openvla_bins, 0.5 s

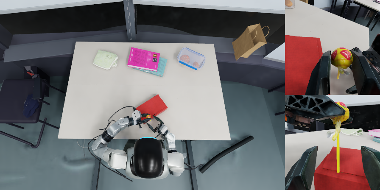R 54 163 979, -74 -67 -3, 64 -72 27, 54. L 41 137 944, 94 -20 27, 32 79 -53, 23. Camera 1079, 1 -33 -94

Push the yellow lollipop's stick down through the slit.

147 145 129 128 128 128 165 128 128 128 128 128 128 36
